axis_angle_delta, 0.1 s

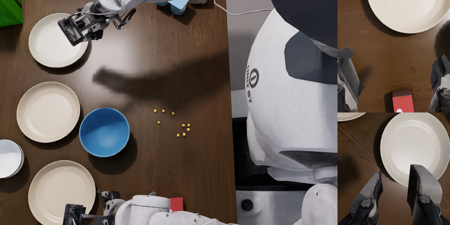R 543 -263 163, 65 19 -74, 55 -78 29, 31. L 459 233 165, 57 -7 -82, -8 -100 2, 85. Camera 283 223 1096, 0 -26 -97, -100 0 0

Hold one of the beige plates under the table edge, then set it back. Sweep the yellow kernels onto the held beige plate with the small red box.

right position: -0.3 -1.0 -1.3; rotation: -0.69 0.17 0.70 9.3; gripper: 3.0
left position: -2.7 -0.4 -1.5; rotation: 0.10 0.99 0.09 5.0; gripper: 8.4
